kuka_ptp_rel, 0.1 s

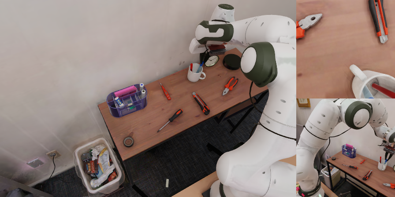R joints -41 35 16 -95 -5 127 -147, 602 -296 140, -5 8 -100, 24 97 7, 15. Camera 41 357 1031, 47 -25 -85, -47 -88 0

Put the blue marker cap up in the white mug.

PTP_REL {A1 0.02, A2 0.23, A3 -0.04, A4 0.03, A5 -0.06, A6 0.21, A7 0.01}
GRIP(0.0)
